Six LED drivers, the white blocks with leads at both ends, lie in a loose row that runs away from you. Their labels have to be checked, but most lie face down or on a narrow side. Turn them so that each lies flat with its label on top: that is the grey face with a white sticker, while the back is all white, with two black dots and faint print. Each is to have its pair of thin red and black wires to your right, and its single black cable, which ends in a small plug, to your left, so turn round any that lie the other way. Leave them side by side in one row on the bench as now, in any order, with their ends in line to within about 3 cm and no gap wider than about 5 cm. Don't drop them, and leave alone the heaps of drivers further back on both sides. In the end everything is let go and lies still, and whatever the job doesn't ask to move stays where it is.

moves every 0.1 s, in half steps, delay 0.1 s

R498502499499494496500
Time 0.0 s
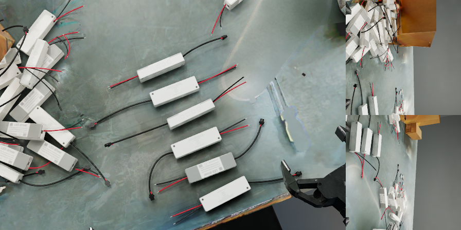C579 R557702281451529582586500551108e619654162 L453699244480526594598499521107e487656113

R495504496497486490500
R492508493496476486460e576486548
R488514492496470482460e588484563
R482522485495466479460
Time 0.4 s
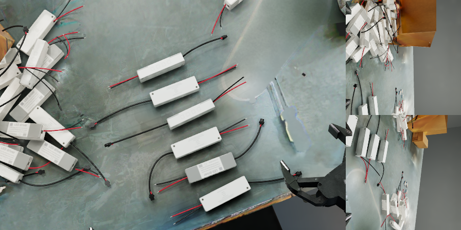C579 R556704279444535575579496561091e627653167 L453699244480526594598499521107e487656113

R480522484497468480467
R479522486497468480480
R478524486497468480489
R478522486497468480500
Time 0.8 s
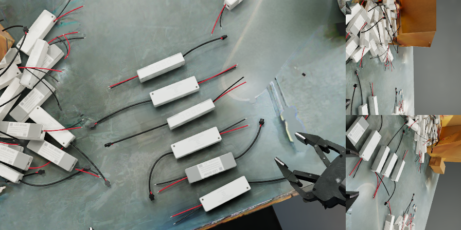C579 R552710275434548558561488578050e637653178 L453699244480526594598499521107e487656113

R478524486496468482500
R477522487496468482500
R476524485497468480500
R474522484496468482500
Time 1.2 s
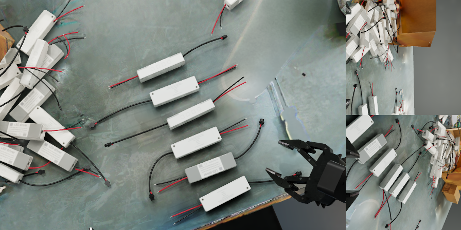C579 R548716272431560540539484591048e644655192 L453699244480526594598499521107e487656113

R474524482496468482500
R474522484496466482500
R474522484496466482500
R475522487496468482500
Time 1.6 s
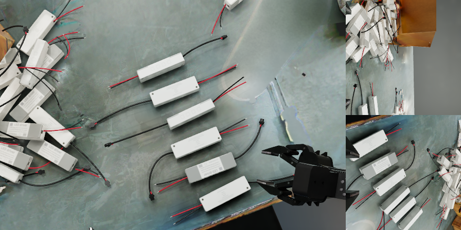C579 R543721268433571521515485598048e648658210 L453699244480526594598499521107e487656113

R476526485496468482500
R475526487497468480500
R477524487496468482500
R482510496499480491500
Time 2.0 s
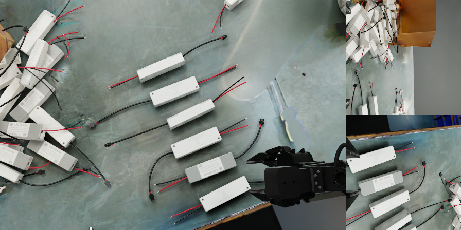C579 R539727264441581503490489599048e646662228 L453699244480526594598499521107e487656113

R486510497501484492500
R488516492498482489500
R487514493498482489500
R488508498500488494500
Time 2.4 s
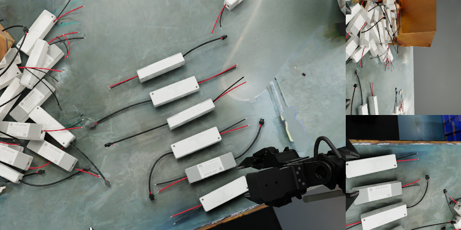C579 R537730262448585494476492597048e642666238 L453699244480526594598499521107e487656113

R488508498498486493500
R491510495496482488500
R491508497498480489500
R492506499500486494500
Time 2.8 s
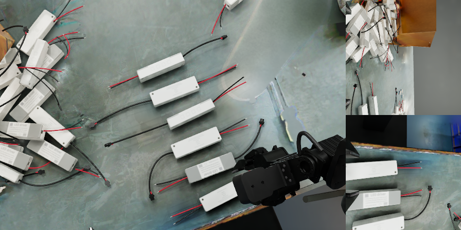C579 R535732261456589486464497593048e637669245 L453699244480526594598499521107e487656113

R494506500500488494500
R495504496497486490500
R494502500499492496500
R495500502
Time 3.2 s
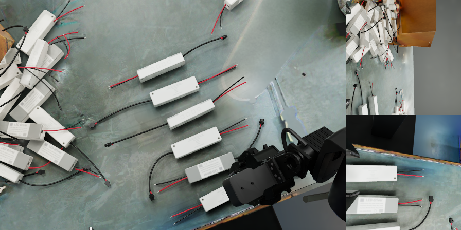C579 R534733260462591481456500590048e634670250 L453699244480526594598499521107e487656113

hold
hold
hold
R502512494
R501522490
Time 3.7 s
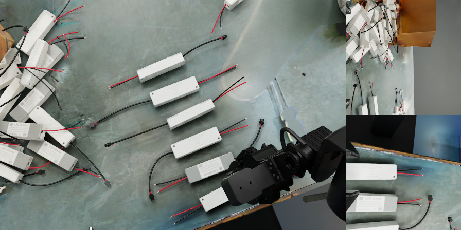C579 R534733260462591482455499589048e633670250 L453699244480526594598499521107e486656112

R504534489 Le452492491
R501536492 Le436490490
R502532494 L506504500
R501526496
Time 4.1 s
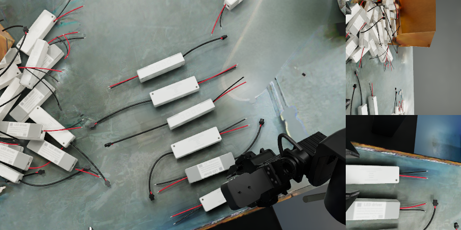C579 R534739259462591482455499589048e633671248 L453699244480526595598499520107e480655111

R500518500 Le449492494
R500512500 Le438490495
R499506502500498500460 L508496501505512498460
R500504500500498500460 L511492504508518494460
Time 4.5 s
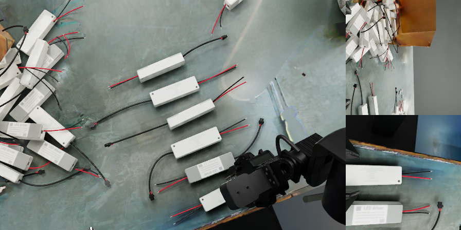C579 R534743259462591481455499589042e633672248 L454699244482525595598498519104e475655111

R500500500500500500465 L513488507510522495460
R500500500500500500470 L520480509515526495474
R500482500500500500470 L525474513515528495487
R500466500500500500470 L529470515515528493494
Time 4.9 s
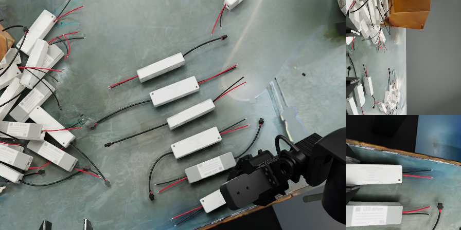C579 R534743258462591481455500589031e633672248 L459696245502517598600492500058e469654111

R496442505497502509490 L530468517515526493500
R494428506493502519490 L528474516513524494500
R498446506495502515490 L519480513510518497500
R496448505493502519490 L519480513508516496500
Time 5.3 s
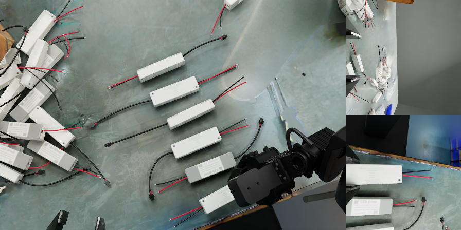C579 R533732259455587478455500589031e637668247 L466690248521507597597489480055e461657114

R490434503489502526490 L525476513511520493500
R495444507493502521490 L521478512510518495500
R493446508493502521490 L519480513508518494500
R486434504489502526490 L524476515511520493500
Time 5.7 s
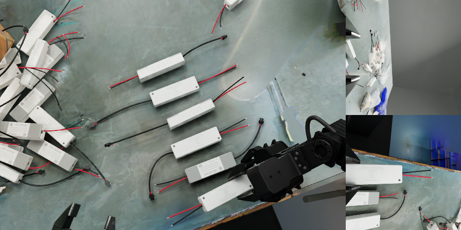C579 R531720259442577473456499590031e642662245 L472686249535499594593487465055e456660117

R490446509491504520490 L519480513510516495500
R490448509491502520490 L519480513508518494500
R485436507489502526490 L524476515510522495500
R488446509492504523490 L520480516508516496500
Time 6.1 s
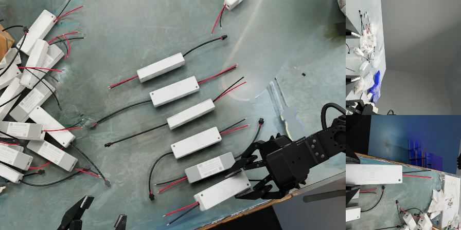C579 R528707259429563467457498590031e645659242 L478681251549490587586487450055e451663121

R487446506490504522490 L520480516508516494500
R483436505489502526490 L525476513511522493500
R487444506492502523490 L519480513508516494500
R487444506490502522490 L518480515508516496500
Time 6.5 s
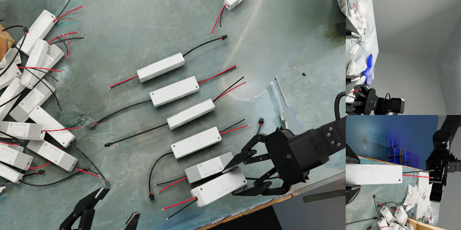C579 R525695260419547465459498591031e645660239 L483676253560482578577488437055e446669127

R483436505488502528490 L524478515508520494500
R487444508492502523490 L518482515508516496500
R487444508489502524490 L520480516508518494500
R480432508487502531490 L526476518511524493500
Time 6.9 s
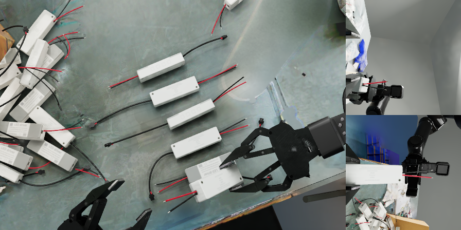C579 R522683260412530462460498592031e644664235 L489672254570474567567490426055e443674134

R485452507490504522490 L516482514508516496500
R485472505490502522490 L517482517508516496500
R481474506487502531490 L526478516509524493500
R476486506483504536490 L529474521511526493500
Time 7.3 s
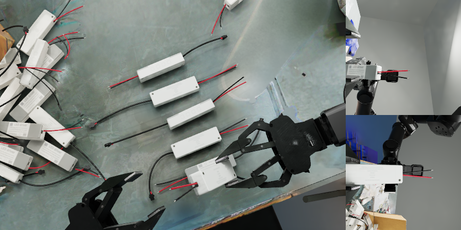C579 R519674262408509462462498592031e639671232 L495667256579466551553494415055e442680143

R476494506483502536490 L531474522513526494500
R479498505483502534490 L534474525510518495500
R483498507487502529490 L532480524503510497500
R488498504490502522490 L526486518501506498500
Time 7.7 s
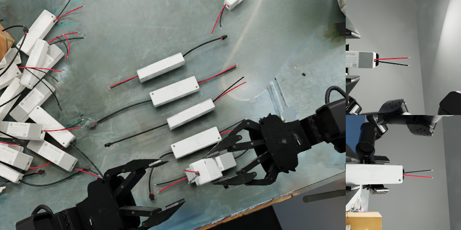C579 R515673263408482464464499593031e629682225 L503661259584458533537501407055e443687156

R490496503491502520490 L519492517
R493496502491500518490 L515494516
R495498502493500514490 L510496514
R497498503494502511490 L507496511
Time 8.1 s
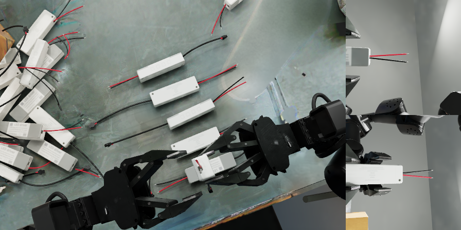C579 R513672263412468466464499593031e622687222 L509658261585457530534501406055e445690161

R497498503494502511490 L507498511
R497498501497500509490 L503500510
R498498499497500508490 L503500510
R497496501497500508490 L503500510
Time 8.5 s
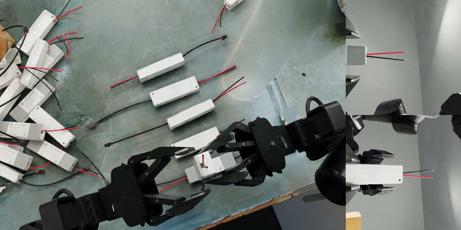C579 R512672263414461468465500594031e619689220 L511657262585456530534502406055e446691162

R497498501496500505490 L502500507
L497502508497498503460
L495504507497498503460
L494506506496496501460
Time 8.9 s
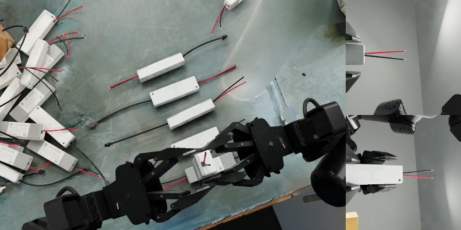C579 R512672263415458468465500594031e618690219 L513656263585457529533502406037e446691163

L495506502496496501470
L495506502496498501470
L495506502496498501470
L495506502
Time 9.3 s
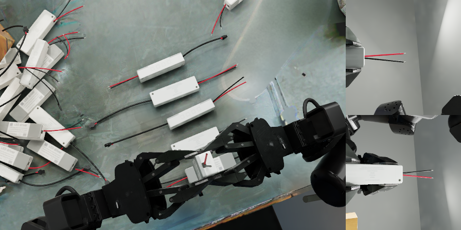C579 R512672263415458468465500594031e618690219 L513656263585457530534502406031e446691163

L496506501
L496506501
L495506502
R501500503500502500518 L495506502
R501500503500502500518 L495506502
R509504505500500500515 L496506501497498503490
R519508507501500498505 L495504502496498505490
R538520520505500487500 L501504503492498516490
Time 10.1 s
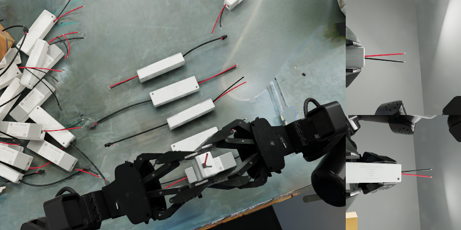C579 R513672264415458469465501594046e619689220 L513657263586458531534501406031e444690163

R552528527509500480500 L504504501490498528490
R553526536511500474500 L509498499490500535490
R545524540512498472500 L513498498489500536490
R528512542514498473500 L517504495492500535490
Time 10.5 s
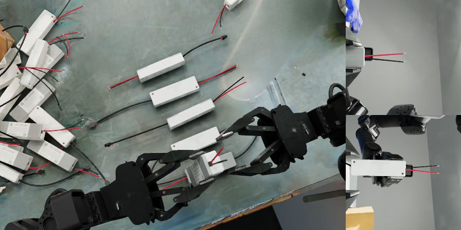C579 R522678270410473466465501594047e626684224 L514658263591478534535499406031e435685164

R511504542511500474500 L517514495492500535490
R502500537513498475500 L518538496489500536490
R501498532513498475500 L518558496490500535490
R501496520510498484500 L512542496494500521490
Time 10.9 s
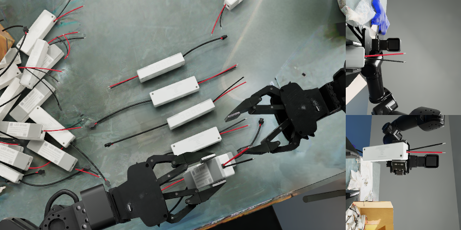C579 R524680278407493465464501593047e632679232 L518664263594504535535500406031e427681169

R502502513509498486500 L510544497493500519490
R502512513509498480500 L513564498491500526490
R502508511509498482500 L511556498491500524490
R504524512508498484500 L512554496494500523490
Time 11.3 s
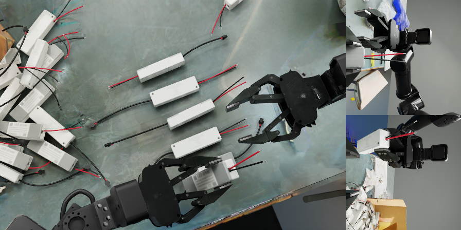C579 R525681281407507464464500593047e634675238 L521675262592521534535499406031e426680172

R505546515509500480500 L513566498492500527490
R504546512506500483500 L512556496492500523490
R500550511508498484500 L514552496492500523490
R499562510509498480500 L513564498491500526490
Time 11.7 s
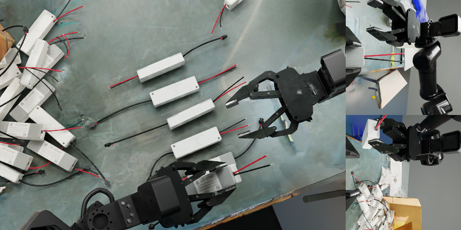C579 R525690284409521465464499593047e635673241 L523688261587538532535500406031e426680178

R499552508506498483500 L513552498494502523490
R494550506506498483500 L511554498494500523490
R489556507507498479500 L511566500491498526490
R488546504506498483500 L511556498492500523490
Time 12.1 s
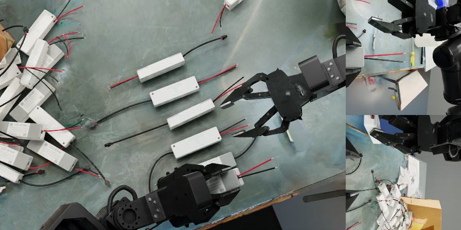C579 R525701286413535466463500593047e633674244 L526700261578555529535500406031e428682185

R485544499508498484500 L511556500494500523490
R484552497509498480500 L511568500491500526490
R485542495505498485500 L510558497492500523490
R483542494507498486500 L508558501494500523490
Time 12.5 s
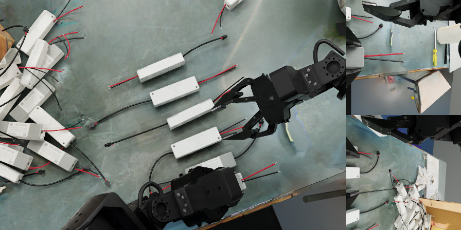C579 R522712286419548467463500593047e631675247 L529712260568569525535499406031e434685195

R485550495509498482500 L508564501491500526490
R486544491506498483500 L507558498491500524490
R487534493505498487500 L504548501494500521490
R490530492504498489500 L499542502495500520490
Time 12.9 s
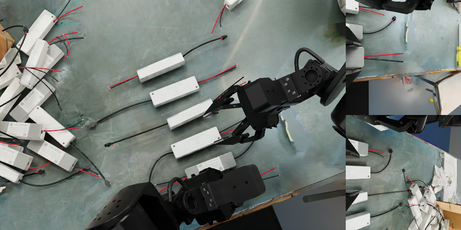C579 R519721286425559470462500593047e628677249 L532723259556580520534499406031e440686203

R491526495506498489500 L499536504497498516490
R493522495505498491500 L497530503497498514490
R493516495503498492500 L495526502496500511490
R495512496 L494518504499500508490
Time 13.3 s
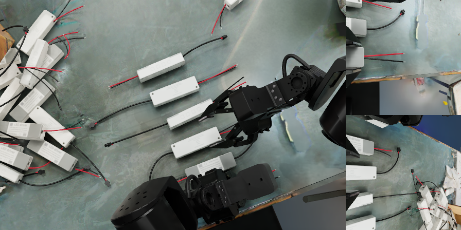C579 R518727285430566471462500592047e625678250 L533730259548586517534499406031e445687208

R495510496502500494500 L492518504499498510490
R497514497503500492500 L495518502499498510490
R495510496504498495500 L496516505499498510490e504486531
R497510497504498495500 L494518504496498511490e495474545
